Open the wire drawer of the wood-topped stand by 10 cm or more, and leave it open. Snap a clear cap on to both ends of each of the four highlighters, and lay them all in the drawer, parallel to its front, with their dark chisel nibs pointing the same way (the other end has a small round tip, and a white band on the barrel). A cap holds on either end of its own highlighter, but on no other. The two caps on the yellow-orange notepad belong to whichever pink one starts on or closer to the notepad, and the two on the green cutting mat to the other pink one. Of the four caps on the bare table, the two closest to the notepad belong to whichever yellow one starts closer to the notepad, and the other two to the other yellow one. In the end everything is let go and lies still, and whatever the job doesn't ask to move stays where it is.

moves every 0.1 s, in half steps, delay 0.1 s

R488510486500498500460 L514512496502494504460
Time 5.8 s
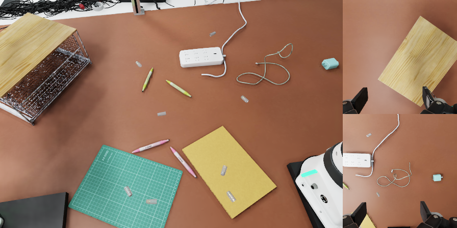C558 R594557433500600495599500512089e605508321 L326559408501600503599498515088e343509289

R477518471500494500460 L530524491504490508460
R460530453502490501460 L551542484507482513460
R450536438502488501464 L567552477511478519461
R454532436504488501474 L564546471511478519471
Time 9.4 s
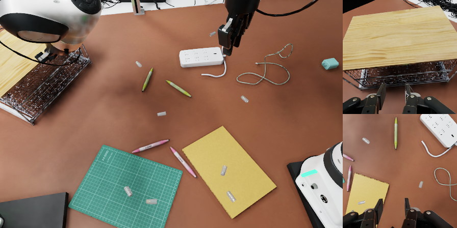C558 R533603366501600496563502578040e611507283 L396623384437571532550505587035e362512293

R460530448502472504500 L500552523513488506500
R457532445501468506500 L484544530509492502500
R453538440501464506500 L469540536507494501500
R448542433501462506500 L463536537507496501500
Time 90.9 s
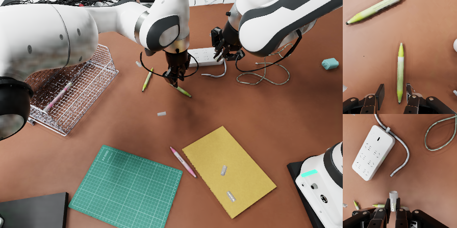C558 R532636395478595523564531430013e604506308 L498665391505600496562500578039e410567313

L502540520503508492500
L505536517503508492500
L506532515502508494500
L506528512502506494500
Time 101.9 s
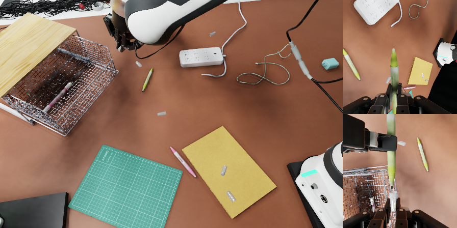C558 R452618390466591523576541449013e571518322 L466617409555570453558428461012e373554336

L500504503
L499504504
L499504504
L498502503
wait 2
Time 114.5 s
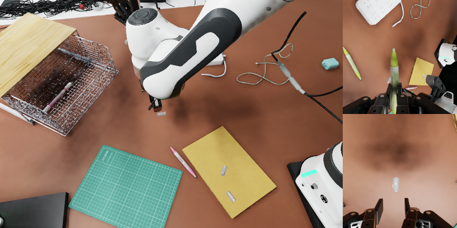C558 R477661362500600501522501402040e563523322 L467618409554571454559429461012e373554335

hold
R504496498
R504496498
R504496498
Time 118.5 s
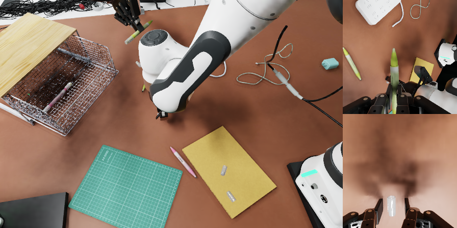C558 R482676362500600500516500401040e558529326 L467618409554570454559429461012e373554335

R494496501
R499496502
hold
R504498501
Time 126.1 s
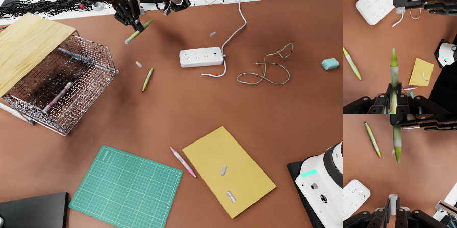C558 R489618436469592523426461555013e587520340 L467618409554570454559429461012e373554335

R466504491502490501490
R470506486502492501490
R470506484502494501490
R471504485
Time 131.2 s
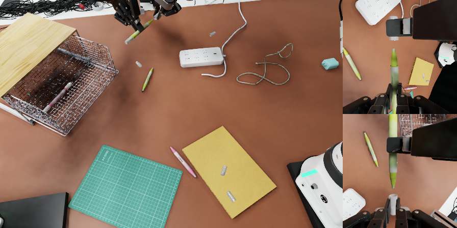C558 R481618430467592523424460552013e584520339 L467618409554570454559429461012e373554335

R485498480
R483498479
R482498478
R479498475
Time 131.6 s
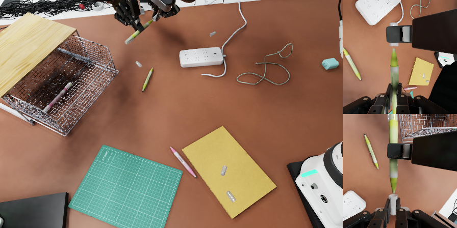C558 R479618428467592523424460552013e584520339 L467618409554570454559429461012e373554335

R480498474
R480498474
R480498474 L502500504
R481498475 L504500508
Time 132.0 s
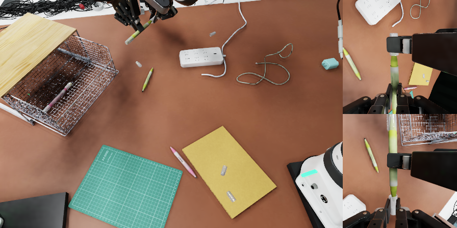C558 R477618425467592523424460552013e584519338 L467618409554570454559429461012e373554336

R480498477 L506500512
R477498474 L509500517
R475500470 L513502523
R481500475 L511502519
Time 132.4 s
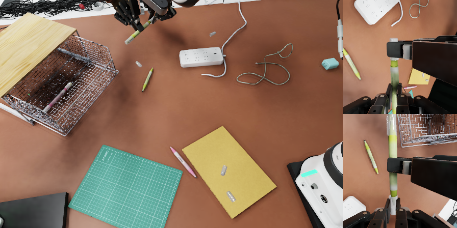C558 R476618424467592523425460552013e583519337 L467617409554570453558429461012e374556336

R483500479 L514502521
R480500477 L516502528
R479500475 L515502527504494501490
R479502475 L515502527504494501490
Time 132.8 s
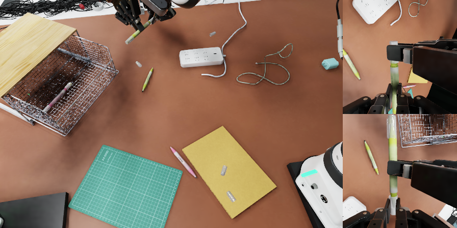C558 R476618424468592524425460552013e583519337 L467617409553569451558428461012e375559337

R477502474 L514502524504492501490
R475500473 L513502523504492501490
R475500473 L513502523504492501490
R475500473 L511502521504492501490
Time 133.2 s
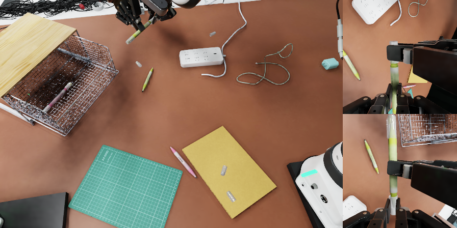C558 R477618424468592524424460552013e583519337 L467618409553569451557428461012e375561338

R475500473 L511502521504492501490
R475500473 L511502521504492501490
R480500477 L506502515504492501490
R485500480 L499502507504492501490
R487500484 L496502502504492501490
R490500487 L492500497504492501490
R490498487498496503528 L492500497504494501490
R489496489498496503528 L491498498504494501490
R490496490498496503527 L491498498
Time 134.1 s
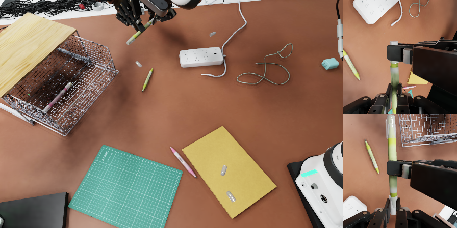C558 R477618423468592524424460552017e583519337 L468618409553570452558429461012e375559337

R492498491499496502518 L491498498
R493498492499496502508 L490498497
R493498492 L491496498
R493498492 L489498494
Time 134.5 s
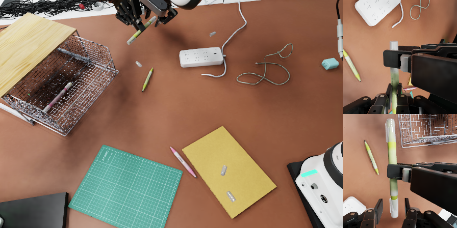C558 R476618423467592523424460552040e583519337 L468617410554570454559429461012e374557336

R497498495 L491506488
L494516485
L498520486
L502518491
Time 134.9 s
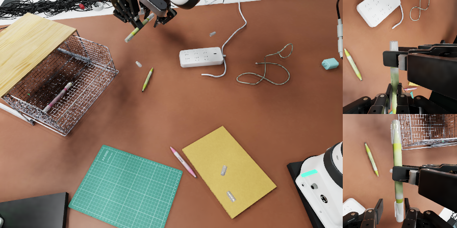C558 R475618422467591523424460551040e583519337 L466616410554571455559430461012e373553335

L502508497
L503500502
L503496505
R510482500 L503496505
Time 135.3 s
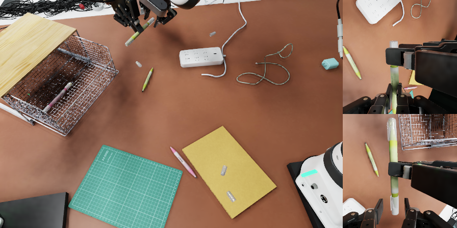C558 R475618422467592523424460550040e583519336 L466618408554570454559429462012e373553335

R518464499 L503496505
R512474501501486493500 L501504486503500505490
R502494501501472483500 L502510466507500511490
R483530505500464477500 L489522440509500520490
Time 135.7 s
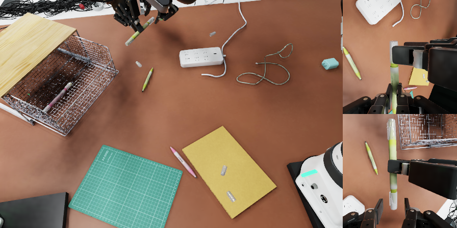C558 R477614422466591522422460547040e584518336 L466618408554571455559429461012e373552334

R464556513500460477500 L470532418513500528490
R457562522499466482500 L459532419513500528490
R450570527498468483500 L429530429515498532490
R449570529498468483500 L403530442515498532490
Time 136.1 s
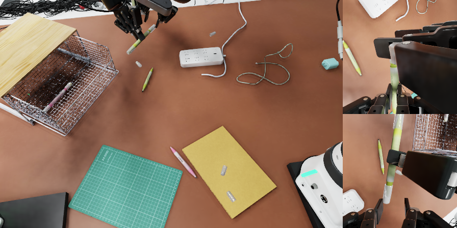C558 R475619421472594518411467532040e582520339 L467621401548577458565436458012e373542328

R448568530500468484500 L387530449516498535490
R455554528500474487500 L404524460513498528490
R455554528500474487500 L407524462513496528490
R455556528500472484500 L407524462515496530490
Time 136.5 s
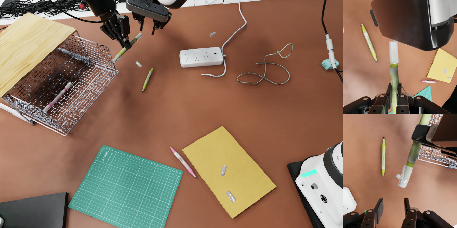C558 R471627422475596514405473518040e578527346 L454624396539585464573448455012e371532320

R454562530500470484500 L400528462517496534490
R459554526500476487500 L419522467513496528490
R458558528500476487500 L416516471513496528490
R459562529498474486500 L409516479515494530490
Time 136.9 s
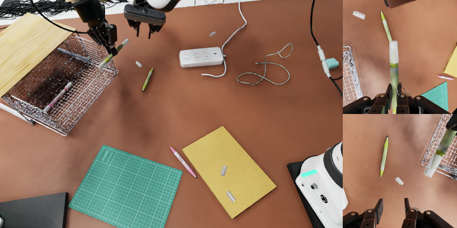C558 R467633423478597511403478506040e574533350 L443628393529590469578459453012e369526314

R456566529500470484500 L399518486518494532490
R461556530500476487500 L419512487515494527490
R461560530500476487500 L419510490515494527490
R461564530498474486500 L415510494516494528490
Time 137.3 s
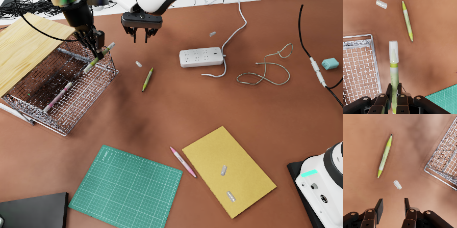C558 R462640425482598507402483491040e569542355 L429630391518595476583472451012e366521308

R458568531498472486500 L403512500516494531490
R462560529499478489500 L423508498514494524490
R464562530499478489500 L423516500516494525490
R468562528500478487500 L422526502517494526490
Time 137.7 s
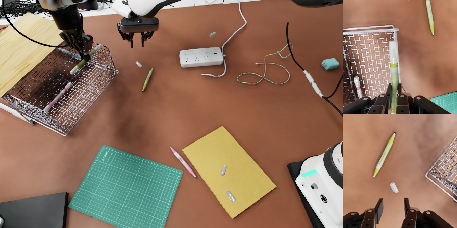C558 R458647426486599503403487478040e564551358 L417632392507598483586485451012e365518304

R469562529500476487500 L413536503519494531490
R473554527500482490500 L433530501514496524490
R477552525500486490500 L449544500516496525490
R483552525500488490500 L462558503517494526490
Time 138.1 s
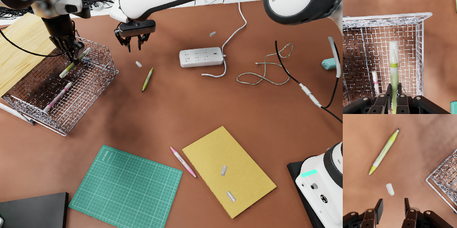C558 R454653427489599500406490467040e559561359 L406638393496599489588498452012e364517302

R487552523502490491500 L466574504520494529490
R491548521503494492500 L474588507520494529490
R497544520503498492500 L479596511520496529490
R501538518503500492500 L484584513516496525490
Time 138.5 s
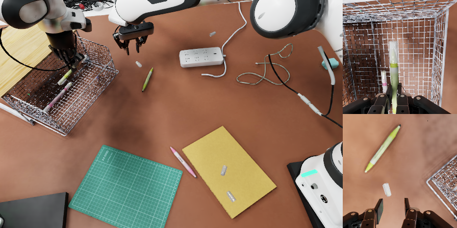C558 R452657428490599499408490462040e555569359 L400647393484599497588513454012e366518303

R504528518503500492500 L486574517514496521490e527530537
R503524515503500492500 L487560520510496516490e521528535
R504520514503502492500 L487550523511496511490
R506520512503502492500 L491538521508498509490
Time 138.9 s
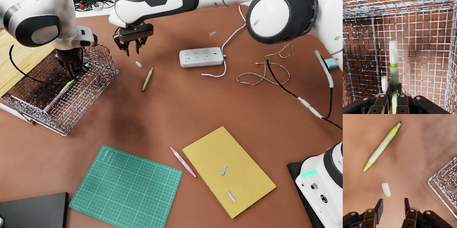C558 R452659428490599498409490461040e554572359 L398658393475597502587523456012e370521307

R507520511503502492500 L492532519506498505490
R507520511503502492500 L494528518505498504490
R503514512505502494500 L494526518505498504490
R499504517504502498500 L492526519505498504490
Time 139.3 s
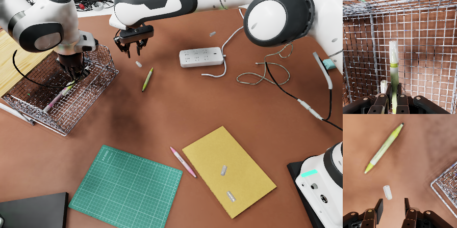C558 R453661428492600498409492460040e554573358 L397662394474596503587525457012e371523309

R496492518 L494524518505500504490
R498484516 L494522518505500504490
R500486510 L494522518505500504490
R500490503 L495518516505498504490
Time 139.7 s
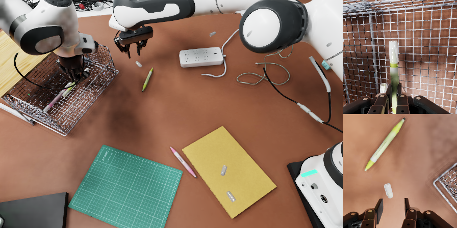C558 R452662430493600499408494461040e552576358 L395665395474596503587525457012e371524311

L498514516505498504490
R501502496 L498510516505498504490
R501502496 L500508516505500504490
R501502496 L500506516505500504490
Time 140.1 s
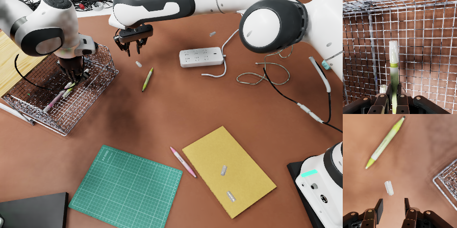C558 R452661430493600500408493461040e552577358 L395666395474596503587525457012e371525311

R501502496 L499506514
R501502496 L500506513
R501502496 L501506511
R501502496 L503504510
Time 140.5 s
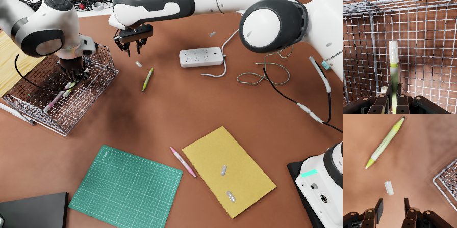C558 R452661430493600500408494461040e552577358 L395667396472596505586527457012e371525312

L502502507
hold
hold
hold
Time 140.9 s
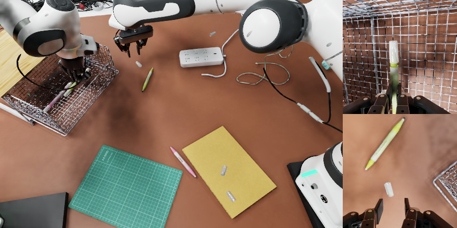C558 R452662430493600500408494461040e552576358 L395668397472596505586527457012e372526313

L500498497
L500498497
L500498497
L500498497
L500498497
L500498497
L500498497
L500498497
L500498497
L500498497
L500498497
L500498497
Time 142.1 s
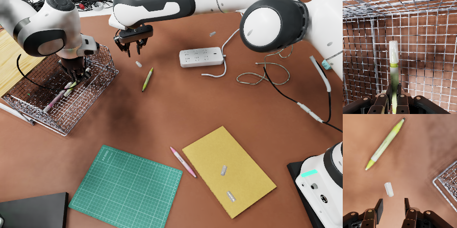C558 R452661430493600499408494461040e552576358 L395668397472596505586527458012e372526313

L500498497
L500498497
R504514501500502500500 L500498497500500500514
R510530500 L500498497500500500509
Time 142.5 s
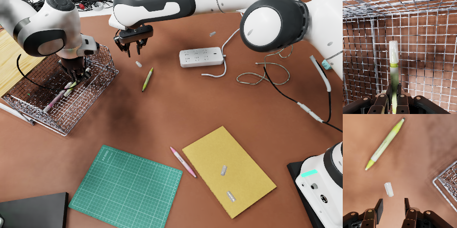C558 R452661430493600499408493461040e552576358 L395668397472596505586527458012e372526313

R513546500 L500498497500500500509
R514552501501502498500 L500498497
R513550503 L500498497
R509544505 L500498497
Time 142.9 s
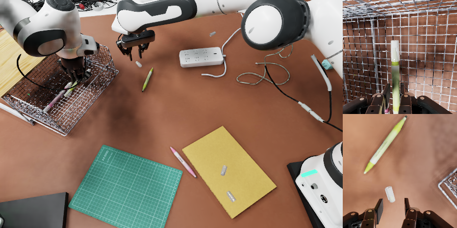C558 R454666429493600499408493462040e553576359 L395668397472596505586527458020e372526313

R505538507 L500498497
R501534508 L498498496
R500532510 L498498496
R499532512
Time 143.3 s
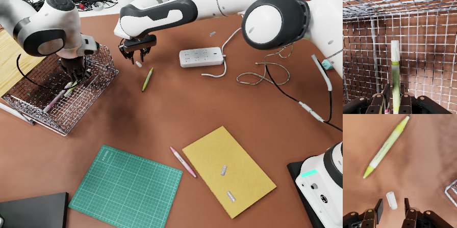C558 R455671428493600498408493463040e554576359 L395667397472596505586527458020e372526313

R499532512
R496528512
R496526512
R494522513
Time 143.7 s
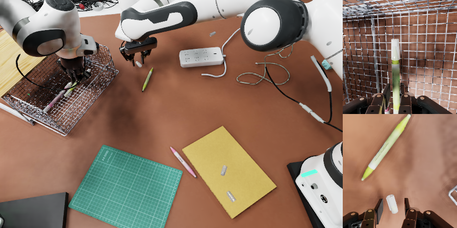C558 R455674428493600498407493463040e554577360 L395667397472596505586527458020e372526312

R496518515
R496516515
R495514516
R494514513
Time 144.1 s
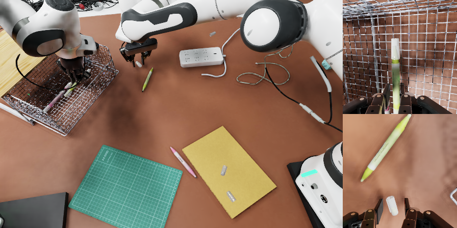C558 R455674428493600498407493463040e554578360 L395667397472596505586527458020e372525312

R494514513
R493512515
R492506514
R491500511
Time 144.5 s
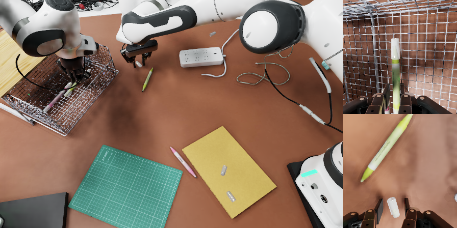C558 R456676428494600499408494462040e554579360 L395667397472596505586527457020e372525312

R495500506
R499500504
hold
hold
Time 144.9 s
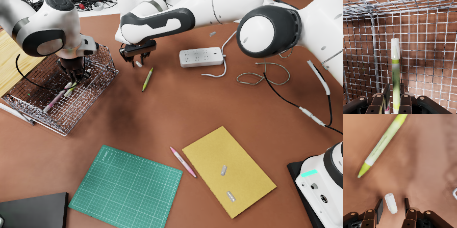C558 R454676430493600501407494463040e553581359 L395667397472596505586527457020e372525312

R504500498
R505500497
R505500497
R505500497
R505500497
R505500497
R505500497
R505500497
R505500497
R505500497
R505500497
R505500497
R505500497498500499460
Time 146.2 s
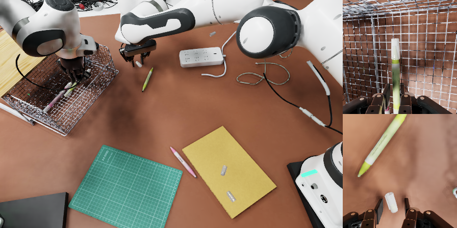C558 R454676430493600501407494463040e553581359 L395667397472596505586527458020e372525312

R502500497500500500460
R500500497499500502464
R495500496500500503474
R492500494500500503483
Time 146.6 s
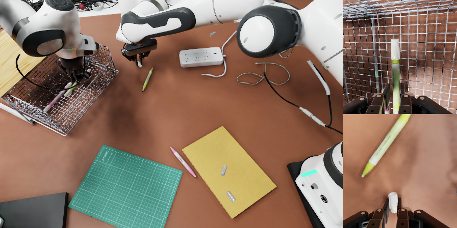C558 R456676431494600500407495463017e553581359 L395667397472596505586527458020e372525312

R492500494500500503487
R492500494500500503487
R494500495500500503487
R495500496
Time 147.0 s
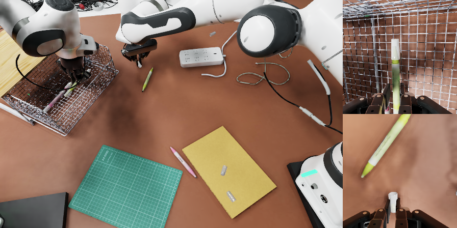C558 R455676430494600500407495462013e553581359 L395667397472596505586527458020e372525312

R496500499
hold
hold
R499482502 L507484498
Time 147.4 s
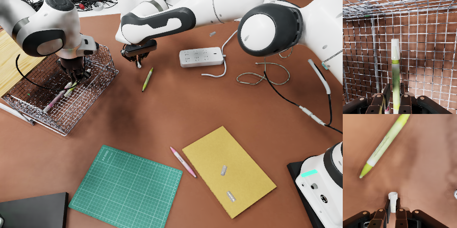C558 R455676430494600501408494462013e553580359 L395667397472596505586527458020e372525312

R499462502 L515466494
R505430497500512503490 L524436489500498497519
R512400494502524504490 L529408482498496496519
R529396482501532506490 L527392478497494495516
R549406470502536504490 L524386476496492492506
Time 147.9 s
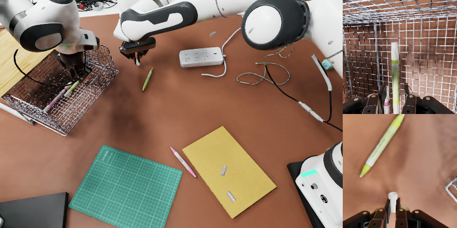C558 R454670429492600502406493467013e555574359 L398660397474596507587527458036e370523309

R565422460502538504490 L520388475495492491500
R577436451502538504490 L530398478493492489500
R585442445502540504490 L543408478491494488500
R582446445503538505490 L550420481491496488500
